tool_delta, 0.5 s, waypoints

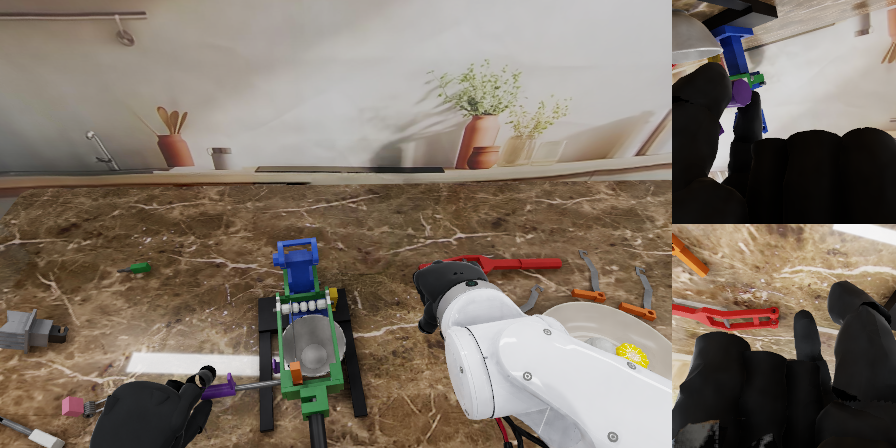R 137 515 297, -43 90 10, -40 -10 -91, 19, tips 8 -134 197, 17 -156 186, -25 -133 94, -8 -135 88, 8 -125 80. L -166 523 188, 64 57 51, -11 -59 80, 13, tips -1 138 196, 5 154 185, -23 131 94, -13 128 84, 4 124 76. Camera 625, 0 73 69, 100 0 0

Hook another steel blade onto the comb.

R616364509524532549503t500500500i500500500l500500500 L500500500500500500487t500500500i500500500
